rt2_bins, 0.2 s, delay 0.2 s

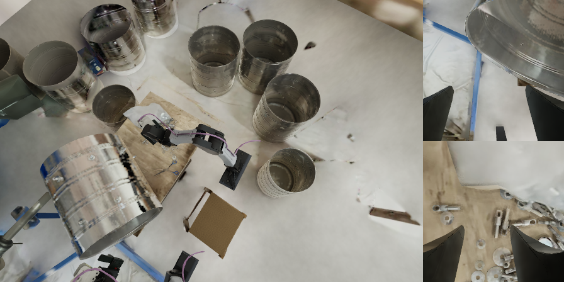R 497 -252 56, 75 -16 -65, -19 -98 2, 55. L 275 352 305, 83 -2 -56, -2 -100 0, 87. Camera -9 -16 1324, 14 -27 -95, -88 -48 0

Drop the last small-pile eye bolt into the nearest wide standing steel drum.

0 131 136 123 128 129 132 91 128 128 128 128 128 128 0
